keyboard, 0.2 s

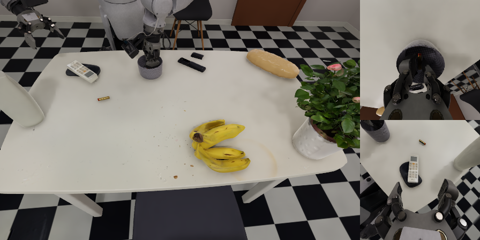R -462 406 645, 63 62 -47, -56 -6 -83, 99. L -100 498 662, -15 98 -11, -58 0 82, 9. Camera 541, 5 80 60, 100 -6 0

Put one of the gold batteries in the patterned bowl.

L> d1 f5 s1 x9
